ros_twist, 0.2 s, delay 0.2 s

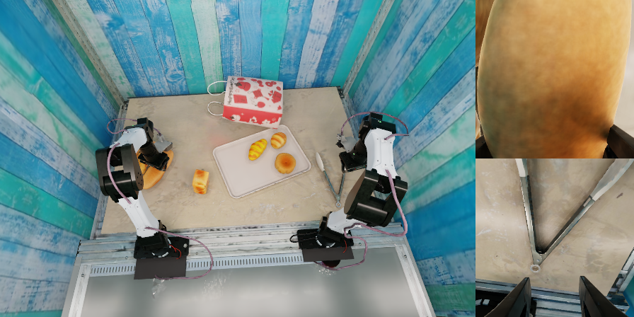R 219 -404 136, -1 0 -100, 22 -98 -1, 34. L 332 344 32, -1 0 -100, -46 -89 1, 58. Camera -190 11 980, 49 -1 -87, -5 -100 -2

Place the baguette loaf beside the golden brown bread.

right_twist: {linear: {x: 0.000, y: 0.000, z: 0.000}, angular: {x: 0.00, y: 0.00, z: 0.00}}
right_gripper: {position: 0.034}
left_twist: {linear: {x: -0.027, y: -0.022, z: 0.136}, angular: {x: 0.00, y: 0.02, z: 0.13}}
left_gripper: {position: 0.017}
